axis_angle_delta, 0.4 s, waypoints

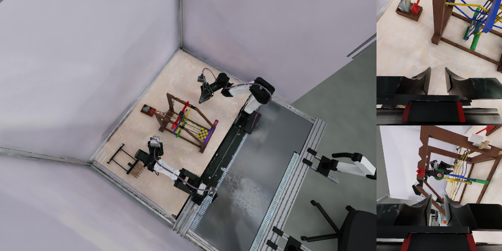R 317 -153 228, 46 89 2, 20 -8 -98, 33. L 408 223 97, 36 -75 -55, -89 -46 4, 38. Camera 128 300 1298, 15 -24 -96, -84 -54 1

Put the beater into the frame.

right position: -1.8 -2.4 1.4; rotation: -0.79 -0.58 -0.19 12.0; gripper: 3.4
left position: 3.5 5.1 -1.1; rotation: 0.30 0.27 0.91 17.0; gripper: 3.8
